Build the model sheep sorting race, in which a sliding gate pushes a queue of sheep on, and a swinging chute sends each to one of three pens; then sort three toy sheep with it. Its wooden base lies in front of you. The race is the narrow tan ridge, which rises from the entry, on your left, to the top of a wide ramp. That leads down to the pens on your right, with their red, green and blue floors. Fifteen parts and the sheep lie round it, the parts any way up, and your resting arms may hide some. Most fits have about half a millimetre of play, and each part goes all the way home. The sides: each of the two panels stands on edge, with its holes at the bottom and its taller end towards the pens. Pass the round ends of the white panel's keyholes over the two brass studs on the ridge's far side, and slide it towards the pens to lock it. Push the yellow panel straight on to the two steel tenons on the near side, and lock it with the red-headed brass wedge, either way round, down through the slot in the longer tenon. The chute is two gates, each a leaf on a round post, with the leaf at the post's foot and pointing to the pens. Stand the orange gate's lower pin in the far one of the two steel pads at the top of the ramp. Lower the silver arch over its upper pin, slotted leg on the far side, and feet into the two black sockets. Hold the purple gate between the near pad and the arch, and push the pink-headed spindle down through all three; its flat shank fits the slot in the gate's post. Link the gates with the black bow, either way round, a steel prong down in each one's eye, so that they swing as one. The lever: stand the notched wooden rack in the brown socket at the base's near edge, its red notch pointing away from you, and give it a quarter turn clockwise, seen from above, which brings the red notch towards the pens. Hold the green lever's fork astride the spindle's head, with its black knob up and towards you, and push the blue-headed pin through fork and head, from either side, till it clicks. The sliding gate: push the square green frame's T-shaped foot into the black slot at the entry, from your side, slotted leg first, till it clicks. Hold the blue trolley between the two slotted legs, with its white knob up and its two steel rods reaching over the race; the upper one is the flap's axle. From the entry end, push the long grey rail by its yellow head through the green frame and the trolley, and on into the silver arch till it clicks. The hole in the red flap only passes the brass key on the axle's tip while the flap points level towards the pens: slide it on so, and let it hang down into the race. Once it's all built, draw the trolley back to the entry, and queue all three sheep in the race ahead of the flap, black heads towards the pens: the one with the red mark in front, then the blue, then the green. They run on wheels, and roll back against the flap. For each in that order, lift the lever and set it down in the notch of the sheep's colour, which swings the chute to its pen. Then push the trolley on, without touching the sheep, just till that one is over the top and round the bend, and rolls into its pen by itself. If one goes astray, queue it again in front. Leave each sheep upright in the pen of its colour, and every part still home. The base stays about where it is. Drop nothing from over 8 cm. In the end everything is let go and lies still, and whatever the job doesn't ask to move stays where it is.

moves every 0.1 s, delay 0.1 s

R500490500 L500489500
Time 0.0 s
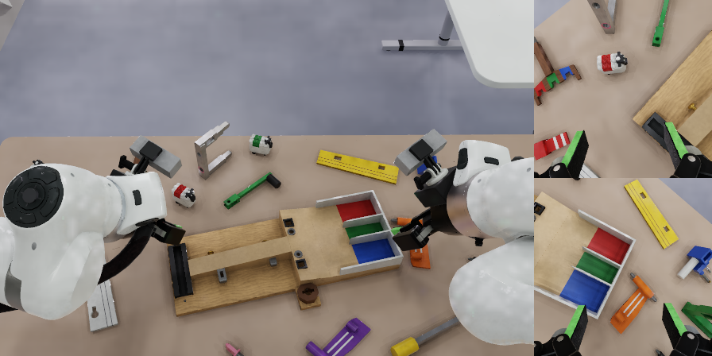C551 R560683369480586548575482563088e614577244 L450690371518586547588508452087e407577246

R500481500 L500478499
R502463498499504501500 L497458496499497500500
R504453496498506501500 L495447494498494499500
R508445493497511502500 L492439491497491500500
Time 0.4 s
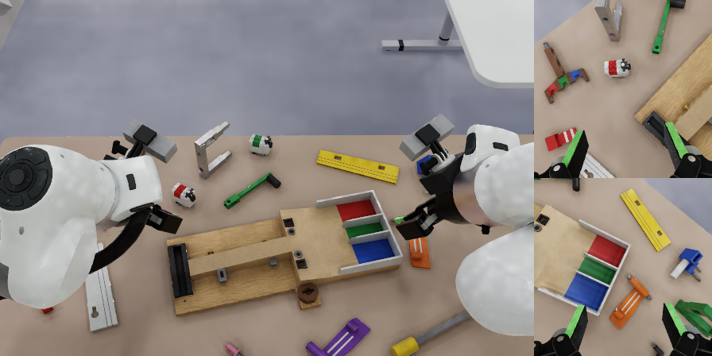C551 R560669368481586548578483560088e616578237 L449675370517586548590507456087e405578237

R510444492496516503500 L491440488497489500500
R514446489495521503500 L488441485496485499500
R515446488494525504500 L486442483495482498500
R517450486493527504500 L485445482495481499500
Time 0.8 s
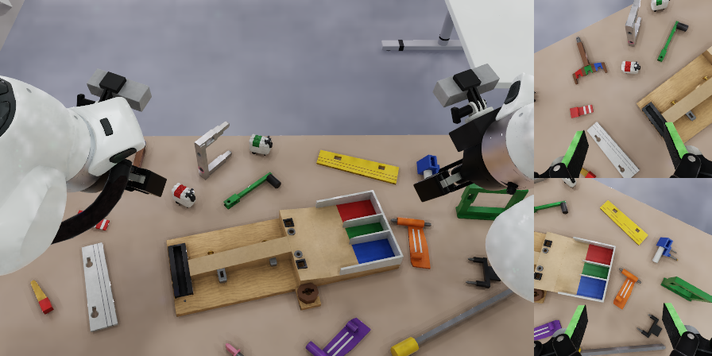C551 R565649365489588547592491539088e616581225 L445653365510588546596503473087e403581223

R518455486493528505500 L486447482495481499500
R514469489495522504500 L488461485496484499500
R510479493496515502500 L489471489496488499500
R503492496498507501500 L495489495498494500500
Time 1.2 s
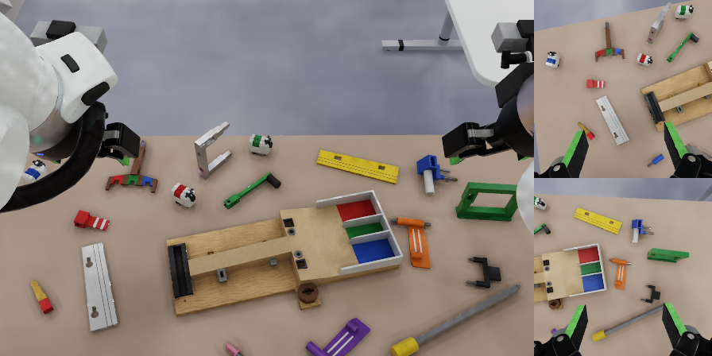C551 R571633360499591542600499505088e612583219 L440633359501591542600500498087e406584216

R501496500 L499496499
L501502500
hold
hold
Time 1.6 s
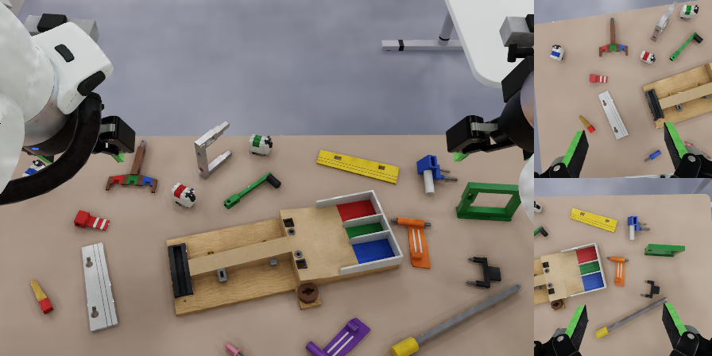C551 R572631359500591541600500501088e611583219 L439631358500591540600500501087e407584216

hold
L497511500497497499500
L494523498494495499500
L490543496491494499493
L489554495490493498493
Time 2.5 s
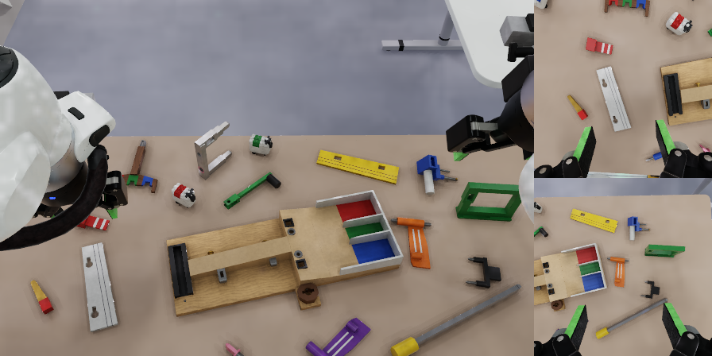C551 R572631359500591541600500501088e611583219 L431665354497598520598499517071e409581225

L486562495491493498491
L487560495491493498500
L490545497492494498500
L494531499493494498500
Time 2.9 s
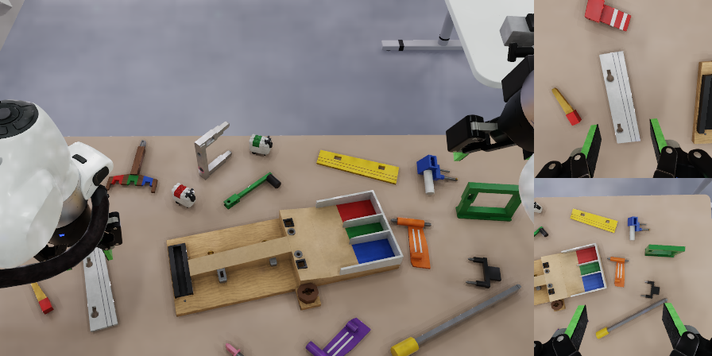C551 R572631359500591541600500501088e611583219 L424693350499600504596500529061e410578238

L499511500496497499500
hold
L500497500
hold
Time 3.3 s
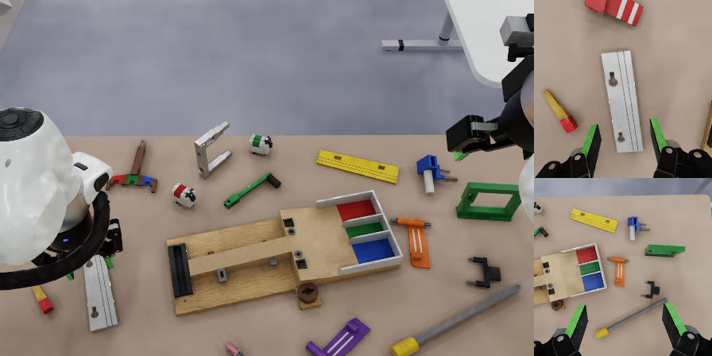C551 R572631359500591541600500501088e611583219 L424696350499600501595500532061e410577243

hold
hold
L500505499
L500510498
L500518498500500499500
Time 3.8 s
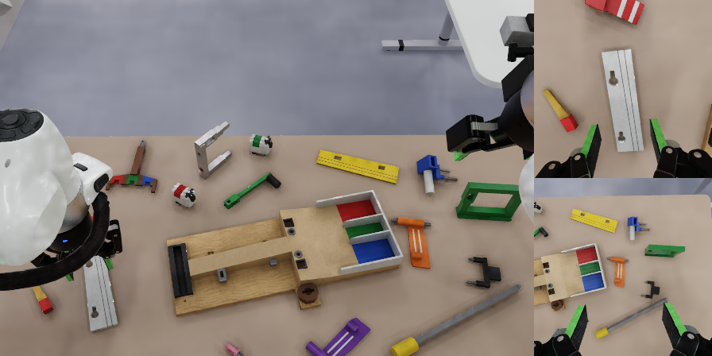C551 R572631359500591541600500501088e611583219 L424698350499600500595501532061e410577244

L500522499
L501522500
L501519502
L501513502
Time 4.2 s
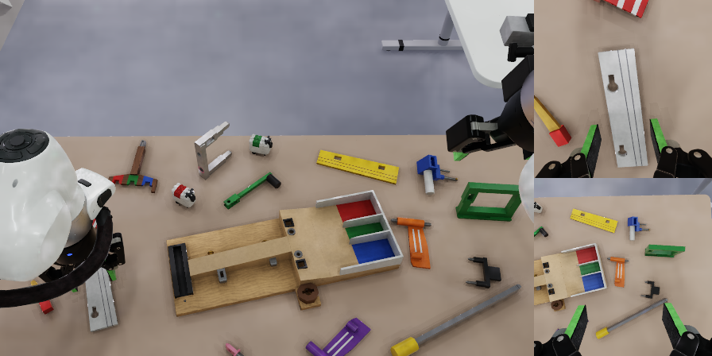C551 R572631359500591541600500501088e611583219 L423705349500600500595500532061e410577248

L501510501
L501506501
L501505501
L501502501500500499460
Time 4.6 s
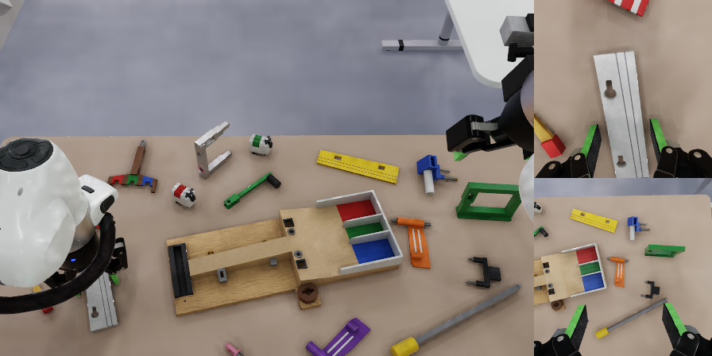C551 R572631359500591541600500501088e611583219 L424709349500600500595500532061e410577251

L500501501500500499460
L500500501500500500460
L501500500500500500460
L500500500500500500460
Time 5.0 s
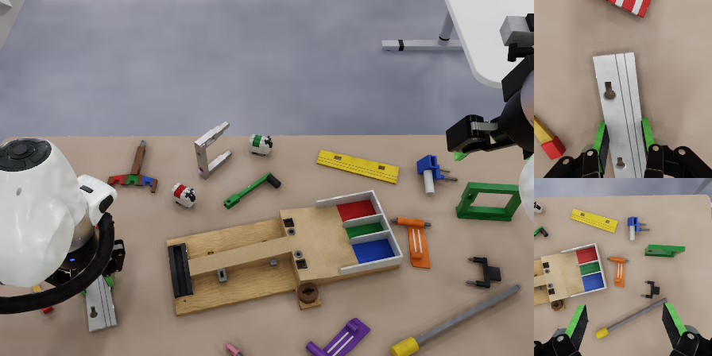C551 R572631359500591541600500501088e611583219 L423709349501600500595499532041e410577251

L500500500500500500460
L500499501500500500460
hold
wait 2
L500494500500500500520
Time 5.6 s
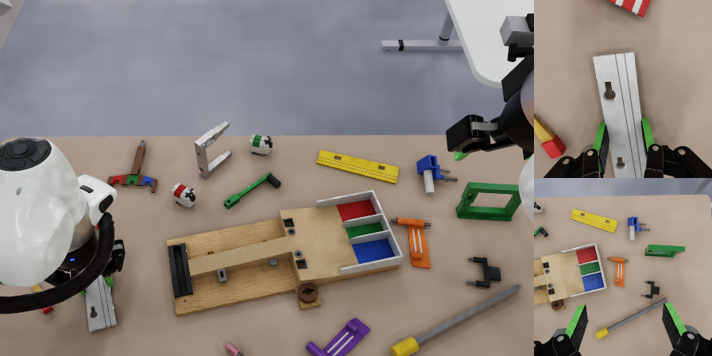C551 R572631359500591541600500501088e611583219 L423709349501600500595499532041e410577250

L500488500500500500520
L500478499500500500520
L500474499500500500513
L500475499
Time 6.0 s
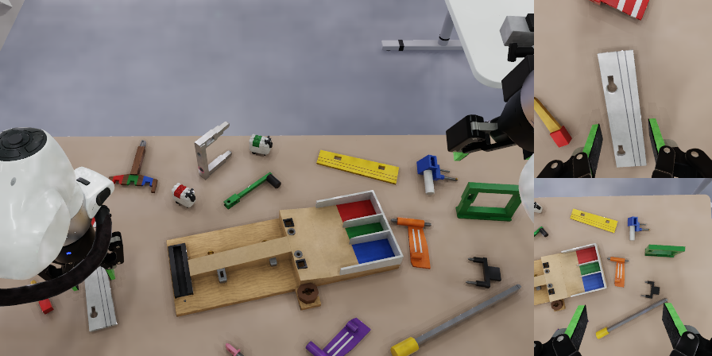C551 R572631359500591541600500501088e611583219 L423701349500600500595500532061e410577246

L501479500
L502490500
L502497500
L501502499
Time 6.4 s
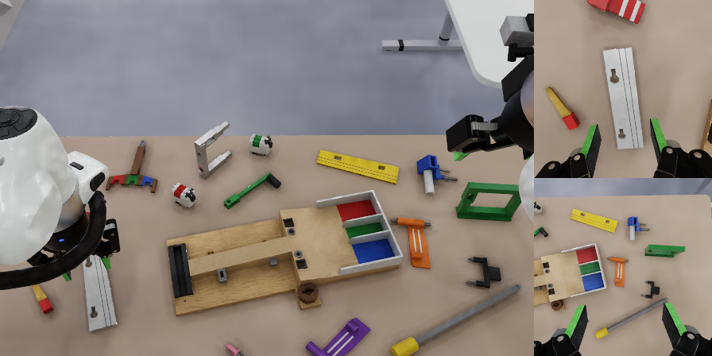C551 R572631359500591541600500501088e611583219 L423696350500600500595500532061e410577242

hold
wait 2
L501506500
L501512501
L501519501501500499500
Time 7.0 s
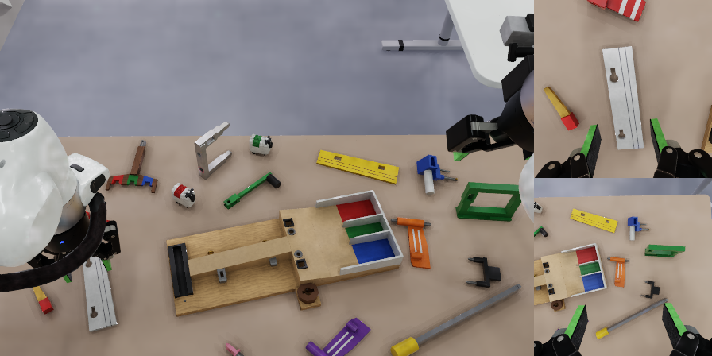C551 R572631359500591541600500501088e611583219 L423698349500600500595500532061e410577244

L501522502
L501522500
L501520501
L501514501
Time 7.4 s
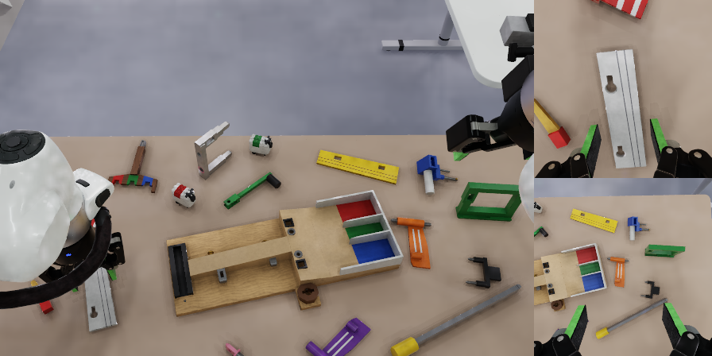C551 R572631359500591541600500501088e611583219 L424706349501600501595499532061e410577248

L500509501
L500505501
L500504501
L500502500500500500460
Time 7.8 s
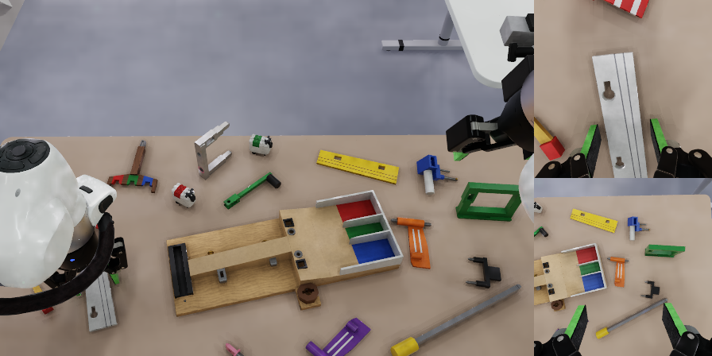C551 R572631359500591541600500501088e611583219 L424709350501600501595498532061e410577251

L500501500500500500460
L500500500500500500460
L500498499500500500460
L500499499500500500460
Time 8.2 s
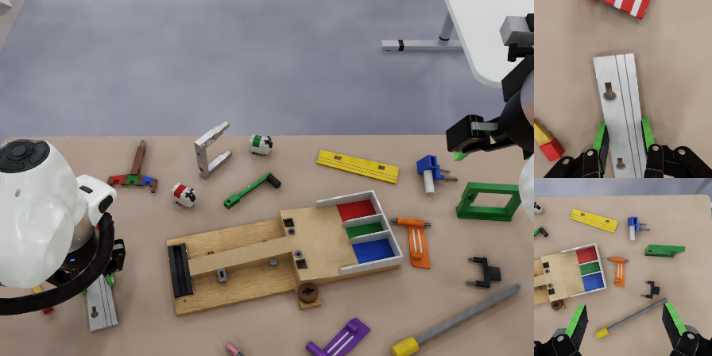C551 R572631359500591541600500501088e611583219 L424709350501600501595498532041e410577251

L500499499500500500460
L500499499500500500460
hold
hold
hold
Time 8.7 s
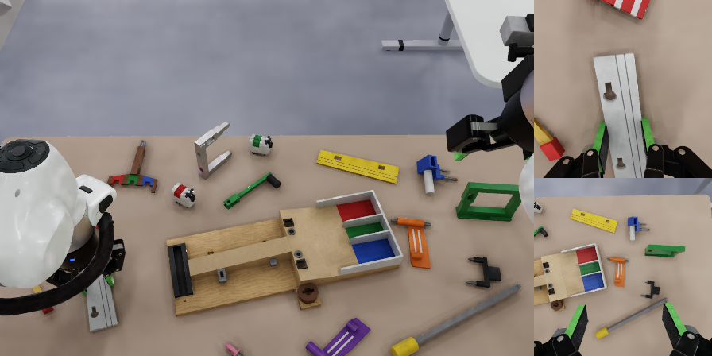C551 R572631359500591541600500501088e611583219 L424709350501600501595498532041e410577250

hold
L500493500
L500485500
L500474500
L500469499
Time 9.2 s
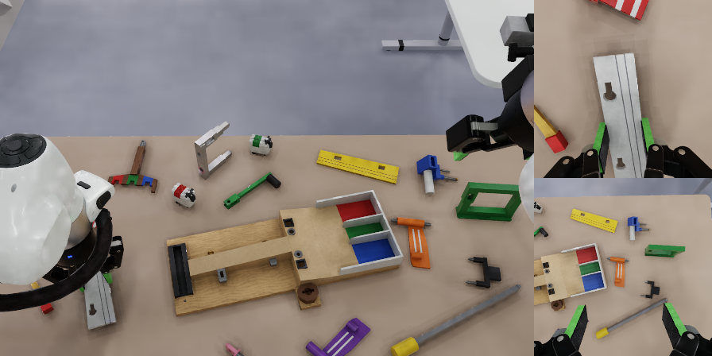C551 R572631359500591541600500501088e611583219 L423703350501600501595498532041e410577247

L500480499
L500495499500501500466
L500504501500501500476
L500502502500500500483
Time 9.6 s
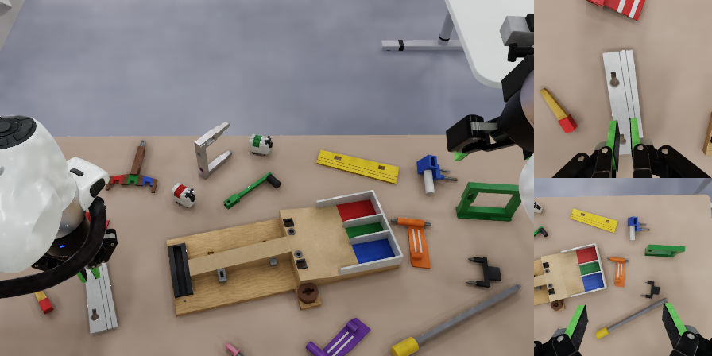C551 R572631359500591541600500501088e611583219 L423698349501600501595498531007e410577242

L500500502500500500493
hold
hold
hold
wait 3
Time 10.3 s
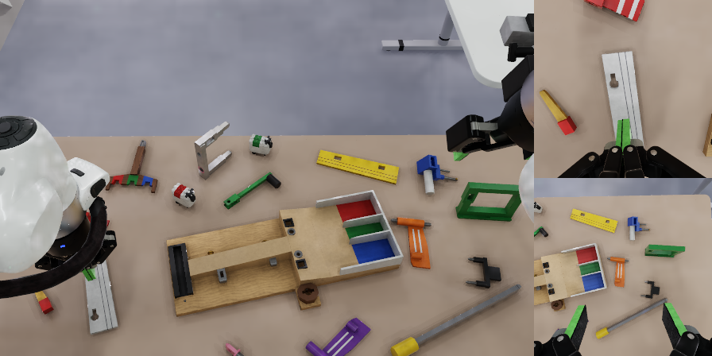C551 R572631359500591541600500501088e611583219 L424698349501600501595498531000e410577243

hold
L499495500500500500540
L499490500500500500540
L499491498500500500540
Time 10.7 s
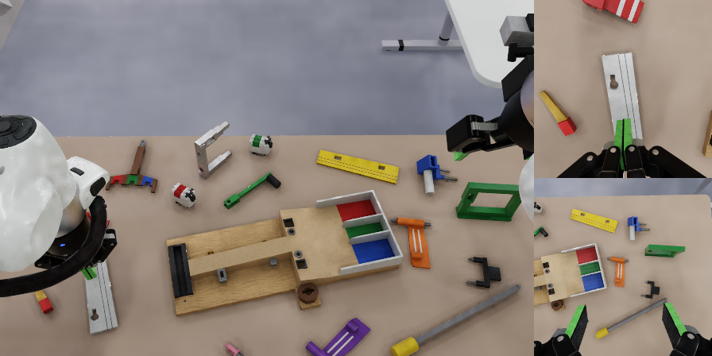C551 R572631359500591541600500501088e611583219 L423697350502600502595498531013e410577243

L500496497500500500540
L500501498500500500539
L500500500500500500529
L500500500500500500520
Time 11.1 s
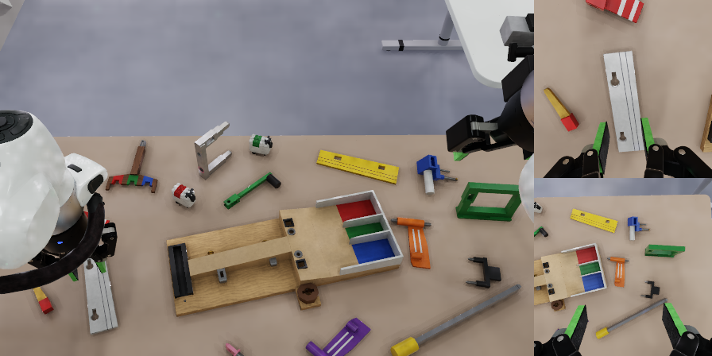C551 R572631359500591541600500501088e611583219 L423696349501600502595498531051e410578241

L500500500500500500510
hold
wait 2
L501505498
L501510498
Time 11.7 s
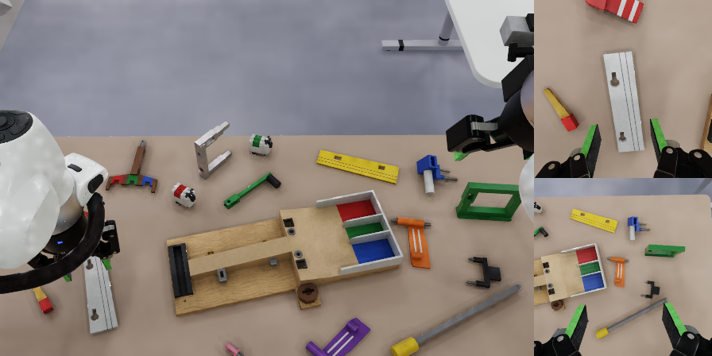C551 R572631359500591541600500501088e611583219 L423696349501600502595498531061e410577242

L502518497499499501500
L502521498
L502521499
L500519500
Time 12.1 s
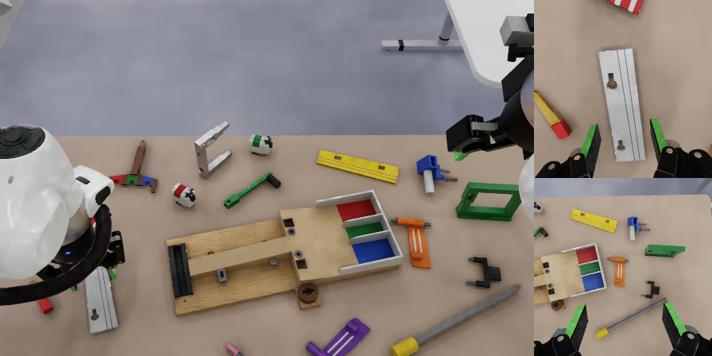C551 R572631359500591541600500501088e611583219 L424703348501600500595499532061e410577246

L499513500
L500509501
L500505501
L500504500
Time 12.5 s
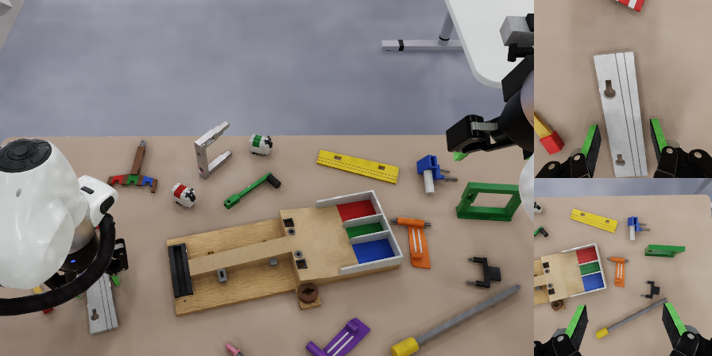C551 R572631359500591541600500501088e611583219 L424709348501600500595499532061e410577250

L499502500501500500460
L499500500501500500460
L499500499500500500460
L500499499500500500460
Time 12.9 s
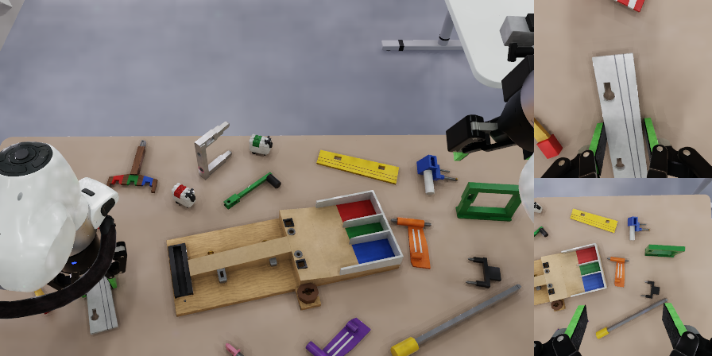C551 R572631359500591541600500501088e611583219 L424709349501600501595499531041e410577250

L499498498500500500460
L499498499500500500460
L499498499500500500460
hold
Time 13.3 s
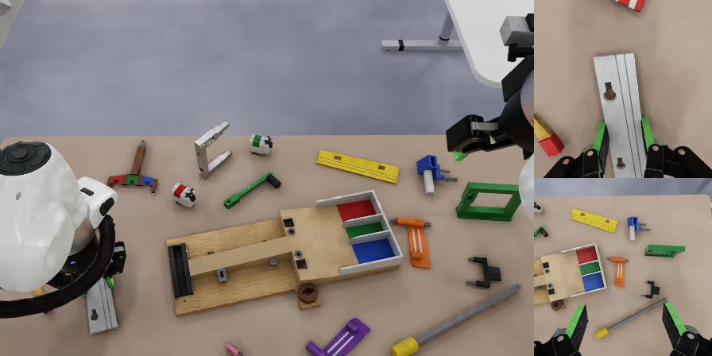C551 R572631359500591541600500501088e611583219 L424709348501600501595499531041e410577249

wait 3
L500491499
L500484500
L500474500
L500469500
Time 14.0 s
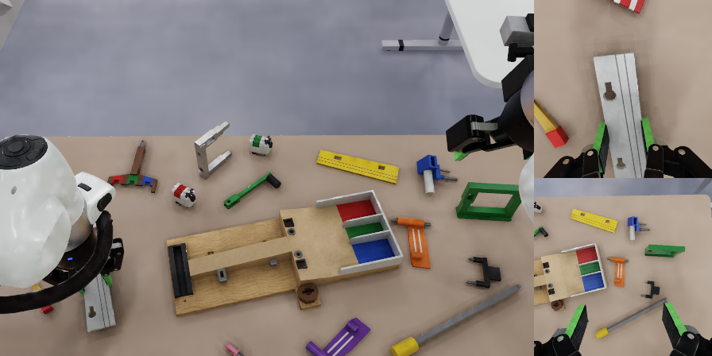C551 R572631359500591541600500501088e611583219 L424704348501600501595499531041e410577246

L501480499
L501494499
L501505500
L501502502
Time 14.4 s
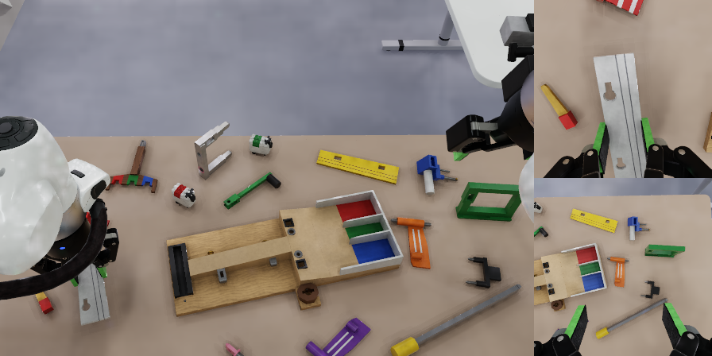C551 R572631359500591541600500501088e611583219 L424698348501600501595499531041e410578241

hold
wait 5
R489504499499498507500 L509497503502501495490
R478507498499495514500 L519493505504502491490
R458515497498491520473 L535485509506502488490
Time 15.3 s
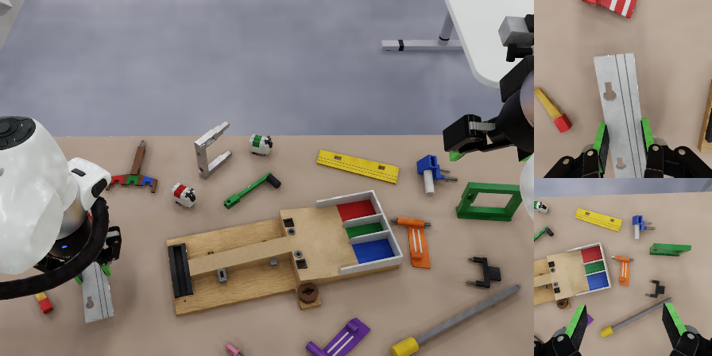C551 R569632359493591540600506503088e612583220 L427697349505600503595494530041e409578242

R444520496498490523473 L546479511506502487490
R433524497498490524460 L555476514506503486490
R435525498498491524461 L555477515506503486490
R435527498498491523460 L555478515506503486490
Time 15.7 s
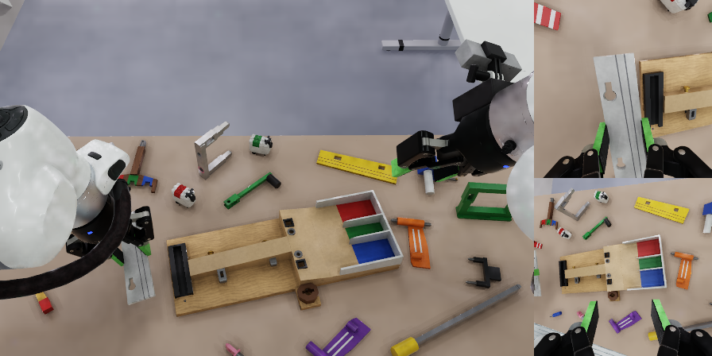C551 R545640357459585533591538515060e619581227 L446688354524596511593474525041e407578240

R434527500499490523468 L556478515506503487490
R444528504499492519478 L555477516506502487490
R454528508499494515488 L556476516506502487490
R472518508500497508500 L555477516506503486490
